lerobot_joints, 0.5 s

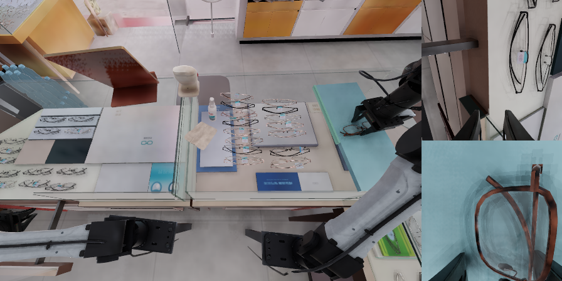R joints -31 135 115 -70 0 42, 394 -465 247, 1 1 -100, -96 -29 -1, 51. L joints 99 158 116 -50 33 4, 14 718 98, 54 6 -84, 83 7 55, 19. Camera 52 0 767, 43 8 -90, 9 -99 -4
{"right_j1.pos": -31.1, "right_j2.pos": 135.3, "right_j3.pos": 115.0, "right_j4.pos": -69.5, "right_j5.pos": -0.4, "right_j6.pos": 42.2, "right_grip.pos": 52, "left_j1.pos": 99.2, "left_j2.pos": 158.2, "left_j3.pos": 116.5, "left_j4.pos": -50.5, "left_j5.pos": 33.1, "left_j6.pos": 4.5, "left_grip.pos": 20}

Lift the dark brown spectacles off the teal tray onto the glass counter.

{"right_j1.pos": -31.1, "right_j2.pos": 134.9, "right_j3.pos": 112.1, "right_j4.pos": -68.3, "right_j5.pos": -0.6, "right_j6.pos": 41.7, "right_grip.pos": 51, "left_j1.pos": 96.6, "left_j2.pos": 161.9, "left_j3.pos": 114.8, "left_j4.pos": -43.2, "left_j5.pos": 43.1, "left_j6.pos": 3.2, "left_grip.pos": 21}
